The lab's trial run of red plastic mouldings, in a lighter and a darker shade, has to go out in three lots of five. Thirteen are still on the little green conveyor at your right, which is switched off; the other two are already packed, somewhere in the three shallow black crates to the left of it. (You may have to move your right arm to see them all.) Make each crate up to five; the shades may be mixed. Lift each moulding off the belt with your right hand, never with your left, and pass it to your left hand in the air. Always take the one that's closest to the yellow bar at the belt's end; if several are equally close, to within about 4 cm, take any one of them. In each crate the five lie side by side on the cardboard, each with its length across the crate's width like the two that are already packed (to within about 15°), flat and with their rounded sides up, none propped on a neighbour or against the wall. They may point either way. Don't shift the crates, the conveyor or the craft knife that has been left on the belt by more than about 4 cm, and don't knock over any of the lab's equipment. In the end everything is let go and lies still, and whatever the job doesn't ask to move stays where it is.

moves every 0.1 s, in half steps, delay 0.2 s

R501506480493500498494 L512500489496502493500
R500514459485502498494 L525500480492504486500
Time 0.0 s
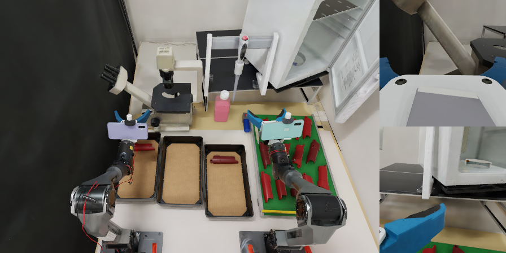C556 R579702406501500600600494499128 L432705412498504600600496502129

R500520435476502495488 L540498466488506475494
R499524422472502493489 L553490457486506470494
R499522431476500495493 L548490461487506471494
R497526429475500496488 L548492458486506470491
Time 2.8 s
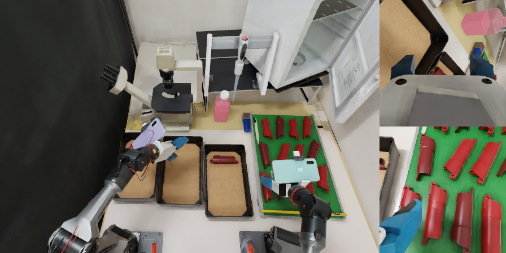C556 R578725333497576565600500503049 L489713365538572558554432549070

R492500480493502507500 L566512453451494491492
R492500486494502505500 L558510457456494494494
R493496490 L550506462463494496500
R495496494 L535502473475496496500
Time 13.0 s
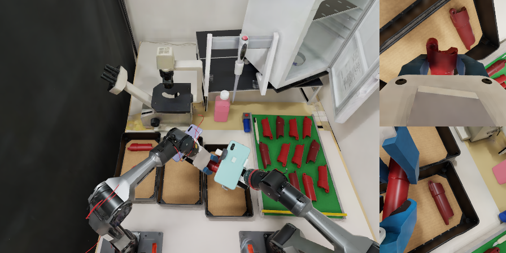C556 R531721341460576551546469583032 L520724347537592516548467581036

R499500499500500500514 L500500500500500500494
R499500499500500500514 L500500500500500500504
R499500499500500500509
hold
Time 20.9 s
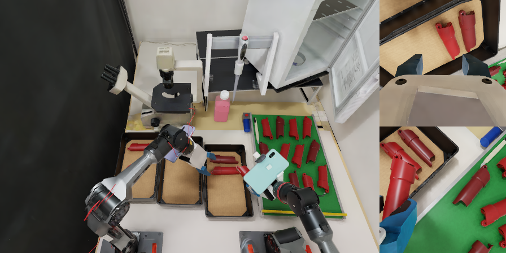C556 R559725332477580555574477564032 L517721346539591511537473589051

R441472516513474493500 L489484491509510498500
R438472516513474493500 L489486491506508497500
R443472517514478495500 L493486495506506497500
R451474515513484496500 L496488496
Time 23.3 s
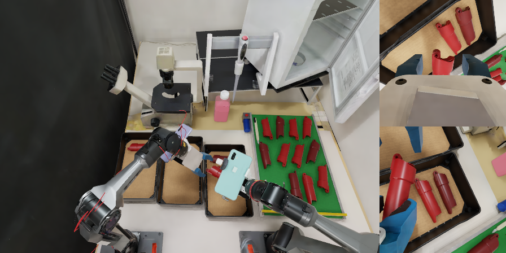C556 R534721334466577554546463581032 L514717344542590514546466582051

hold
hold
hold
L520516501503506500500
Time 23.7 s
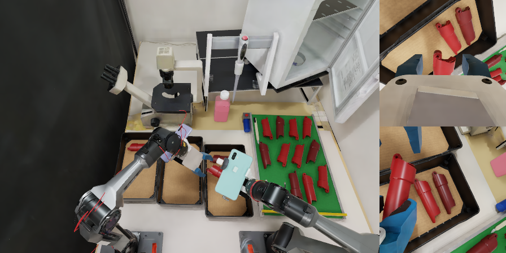C556 R534721334465576555546463581032 L514717344542590514546466582051

L541530503506512500500
L550536501506510500500
L554542497504508502500
L541536495
L530534497
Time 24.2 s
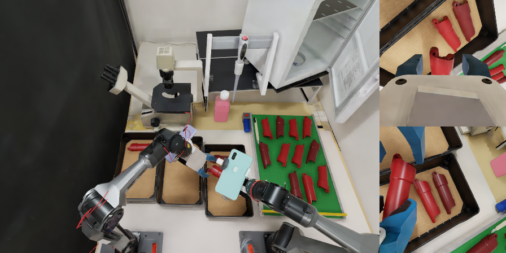C556 R534721334465576555546463581032 L519719343543589514549464579051

L517528501
L510526502
L506524503
L503522503
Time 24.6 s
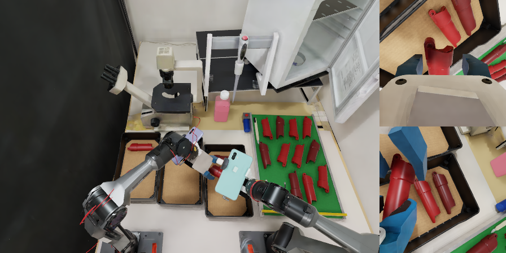C556 R534721334465576555546463581032 L523721342544589514550463578051

L503522503498498504494
L501522504498498504494
L500520503500500503488
L500516503500500503488
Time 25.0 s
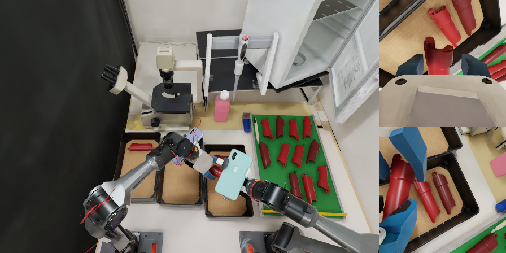C556 R534721334465576555546463581032 L524721342543589514550463578048

L501508501501500501488
L503504503501500501488
L501502504501500501488
L500502503500500500494
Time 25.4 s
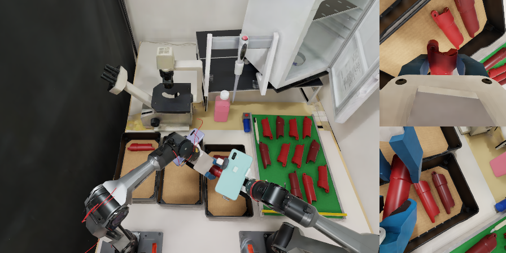C556 R535721334466576555546463581032 L524723342542590514550464579036

L501500501500500500494
R497500500500500500514 L501500501500500500494
R497500500500500500514 L500500503500500500504
R500500500500500500509
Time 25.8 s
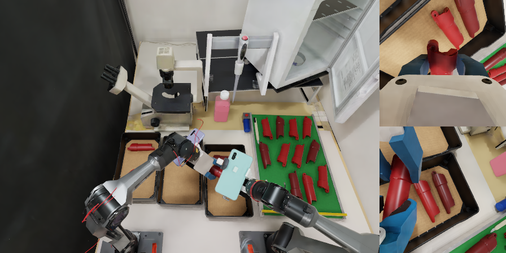C556 R535721334466576555546463581034 L524724342542590514551464579036

L501494499
L501492499
L501492499
R510492491 L501494499
R521484478 L500496497
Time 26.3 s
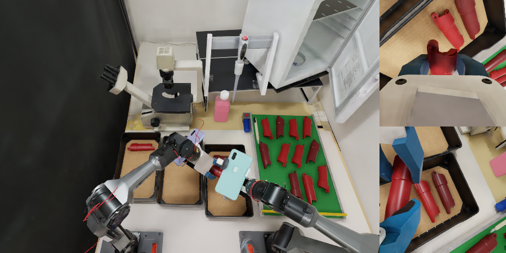C556 R535721334466576555546463581045 L524724343541590514551465578036

R548480469499504499500 L500498497497496500500
R571480465496508498500 L502502496494492500500
R589492475496518498500 L504506496487484501500
R594502481492524500500 L507512493482478501500
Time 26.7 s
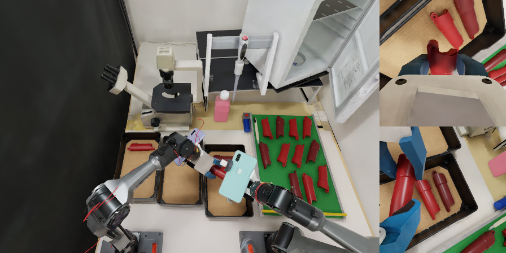C556 R538717332464575556547463580045 L524724343542590514550464579036

R577510486492520500500 L506514492483480502500
R577520486492524500500 L506522489480478505500
R578522485491528502500 L508524488477476505500
R564524487492524500500 L505522490481482506500
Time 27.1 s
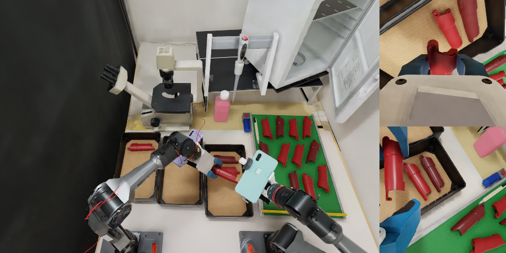C556 R551714331469574560557464573045 L525724343541590513541470586036

R561524487492526500500 L503524492481480506500
R566526489491532502500 L505524490480478508500
R580530489490542504500 L506526489477476508500
R580530489488542505500 L506528489477476508500
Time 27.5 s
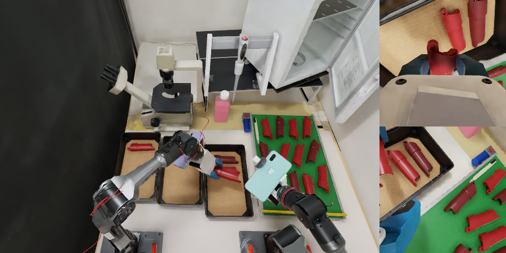C556 R563716331479574564569465563045 L526727342538592508530479593036

R571532489487542507500 L505528490480476508500
R567532490488540508500 L505528490481478509500
R565534491487540512500 L505524490483480508500
R567536493487540515500 L502524490484482509500
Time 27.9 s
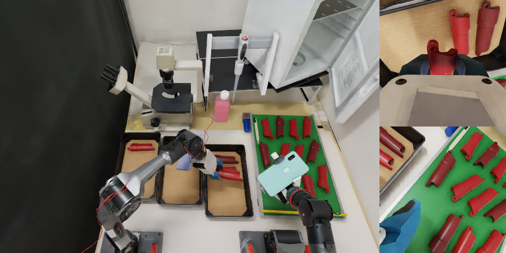C556 R577718331495575565584468543045 L528730342535594504518490598036

R564538493488538519500 L500522492486484508500
R563540494488538522500 L500522492488486508500
R557538497490534525500 L499520493490490507500
R550536498493528528500 L499516493493492507500
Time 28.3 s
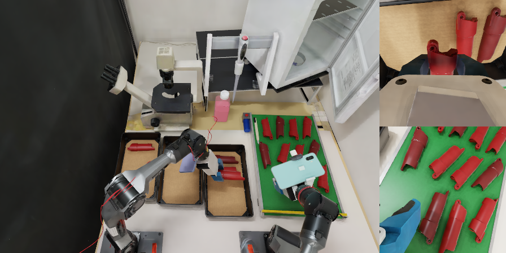C556 R591722330507578562594474521045 L529732341532595500507498600036

R538530500496522525500 L496514493494494505500
R527524503499516523500 L496512493496496504500
R518518502501512521500 L496512493497498506500
R514514503502508517500 L496512493497500506500
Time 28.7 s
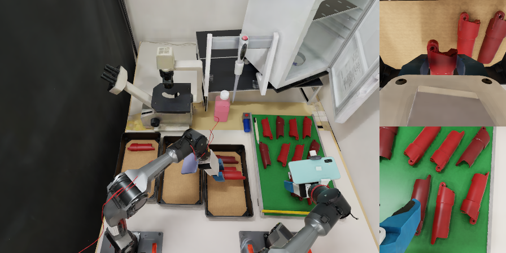C556 R601727330509581557599485504045 L530733341532595499502500600036

R508510503504506516500 L495512494
R504508504502504514500 L493512495
R503508503502504514500 L493512495
R501506504502504514500 L494510497
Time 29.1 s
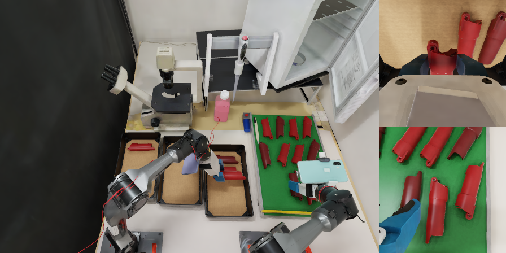C556 R606729330508582557600492498045 L530733341531595499501501600036

R503506506504506513500 L496508496
R500504506502504511500 L497504497
R494502505502502509500
R491500505501500507500
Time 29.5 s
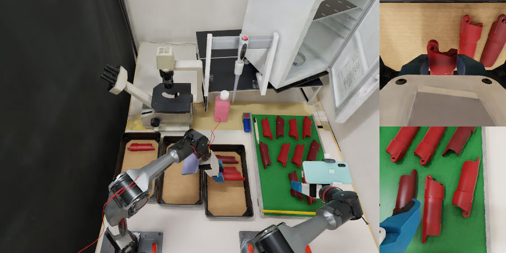C556 R608730329507582557600496495045 L530734341530595498501502600036

R490500504503500506500
R490500504503500506500
R490500504503500506500
R489502502501498507500
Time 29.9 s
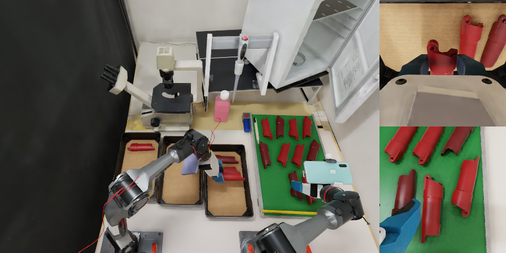C556 R609730330506582557600496494045 L529734340530595498501502600036

R490502501
R493502501
hold
hold
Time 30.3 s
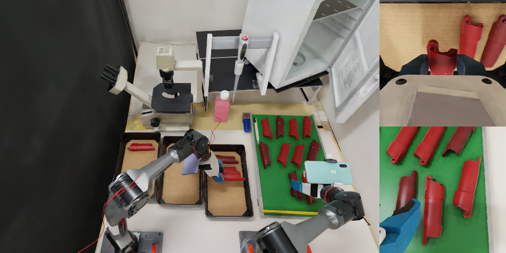C556 R608730330504581558600499494045 L530734340530595498501502600036

hold
R497520497 L501532501
R495542494501500501500 L500562503499498501500
R493546493 L501562504
R502546493 L509556510
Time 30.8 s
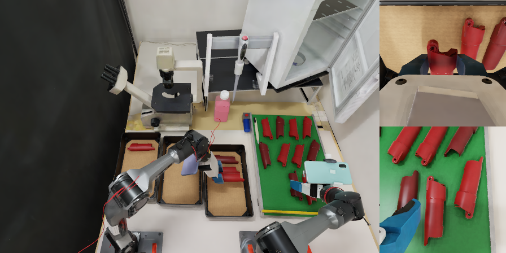C556 R607732330503581558600500495045 L528737340528596497501503600036

R506544492 L512550513503500494500
R507540493 L512542513503500494500
R506534492 L512536513502500493500
R505526493 L511520512502500493500
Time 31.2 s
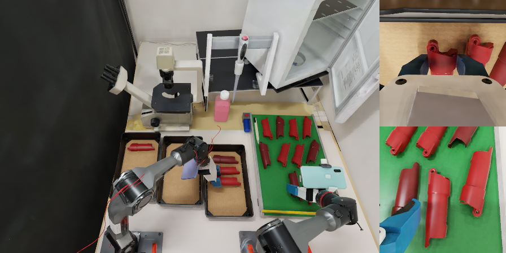C556 R606738329502581559600501496045 L528748340526596496501504600036

R504518496 L511510509502500493500
R506512497 L509502510
R504508496 L509498510
R504506496497504500494 L507496510502498496514
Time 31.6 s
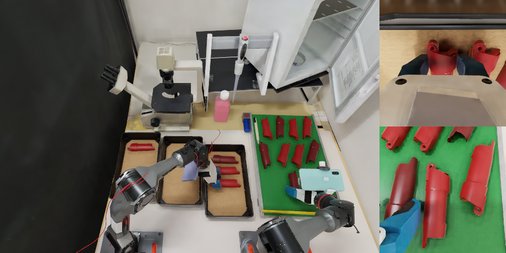C556 R606742328502581559600501496045 L528752340527596496502504600036

R503506497497502500494 L507496510502498496509
R503506497499502501488 L507494510
R503506497499502499488 L507496510
R500504497499502499488 L507496507
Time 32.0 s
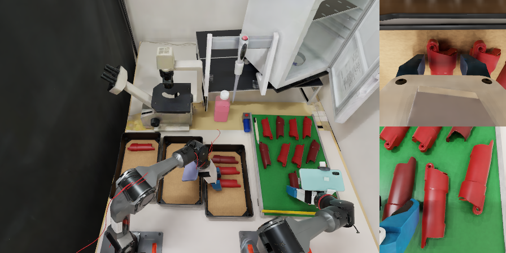C556 R606742328502581559600501495038 L528753340527596496502504600045

R500504497499502501494 L505496506
R500506497499502501494 L503498503
R501488501500500500494 L500484500
R503468506500500500504 L500472497
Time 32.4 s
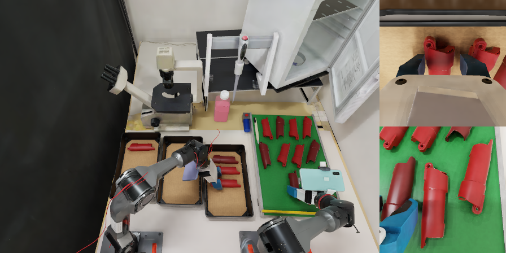C556 R606742328502581559600501495036 L529752341529596497502503600045

R494446511497496497500 L500444494
R487426515497492494500 L499418493
R458430517498482489500 L490402493503504500500
R439442513498472483500 L482402495506508500500
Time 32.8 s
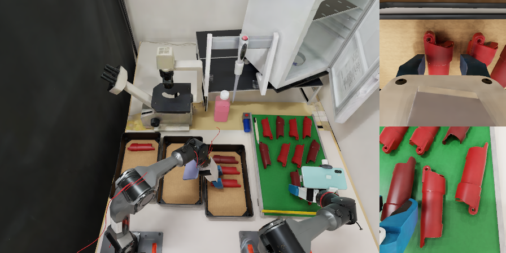C556 R607738329503582558600500494036 L530748341530595497501503600045

R422460510499464479500 L470414503511516498500
R419468507502460476500 L460426510517522495500
R418472505504458478500 L454436515521528494500
R421476505505458479500 L454444515523530492500
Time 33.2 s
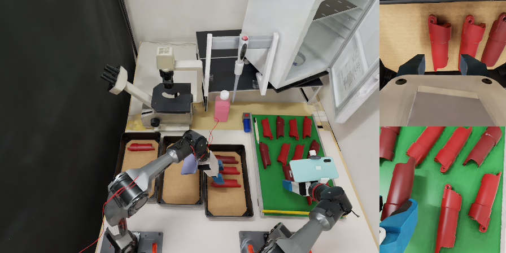C556 R598730332502582557599491510036 L529734341532595498506500600045

R423476508506458480500 L456454511521528494505
R425476510508456482500 L459458508520528495505
R423476511509456486500 L463460507520526495500
R423474514510456488500 L466462507520526495500
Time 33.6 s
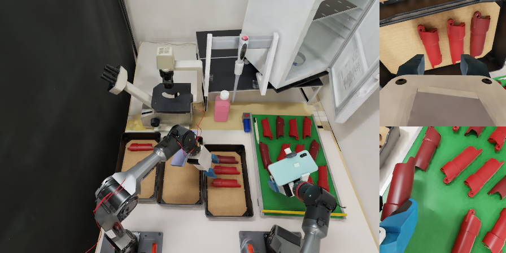C556 R583727333495581559592480534036 L522726345536593505521487597048

R420472517509458489500 L470468506519522497500
R419470518510458491500 L473472506517520498500
R443470517510470493500 L481478503513514499500
R444474519509474495500 L484480504510512499500
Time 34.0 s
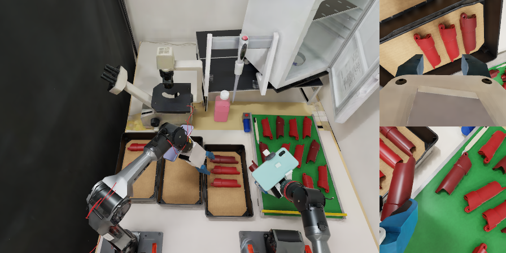C556 R569726335484580558578474557036 L517721347539592509533477591049

R434474520507472493500 L484482504510512499500
R431476520509472495500 L484482504510512499500
R428474523510474496500 L486482499509510498500
R423474522510476496500 L487484498509508498500
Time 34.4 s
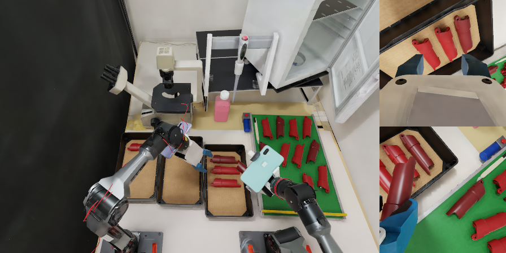C556 R558724336476579556566471569036 L514719349540591511540471587049

R420474522510476496500 L487486498507508499500
R443476520509484498500 L492488500504506499500
R450478519510488499500 L494490500504504499505
R455480517508490500500 L497490497504502499505
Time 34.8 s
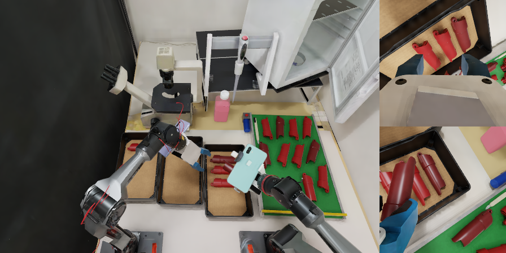C556 R546723338470579554555468577036 L512718350541590513544468584049

R454480515508490500500 L496490496
R460478515508492500500 L497490497
R465478516508494500500 L497490497501502499500
R473478514507494502500 L497490497
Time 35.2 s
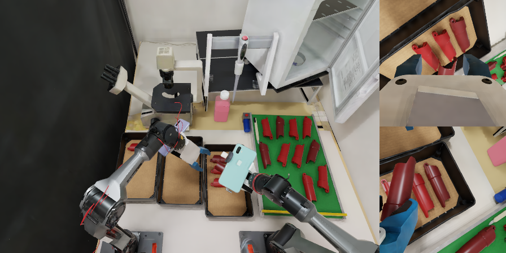C556 R539723339468579553550466580036 L512718350542590514545467583053

R477480513507496502500 L497490497
R478480512506496500500 L499490496503502500500
R477480510506496500500 L499490496
R478480512506496500500 L497492497
